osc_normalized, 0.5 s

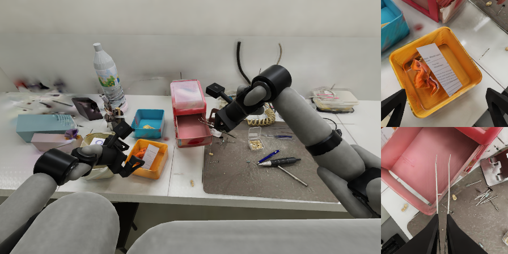R 501 -32 202, 29 40 -87, 72 -69 -8, 9. L 439 251 129, 50 -50 -71, -71 -71 0, 89. Base. Camera 65 60 647, 70 0 -72, -1 -100 -1

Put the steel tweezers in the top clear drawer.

[0.112, 0.313, 0.015, -0.078, 0.085, -0.029, 0.99, 0.000, 0.000, 0.000, 0.000, 0.000, 0.000, -0.97, 0.000, 0.002, 0.004]
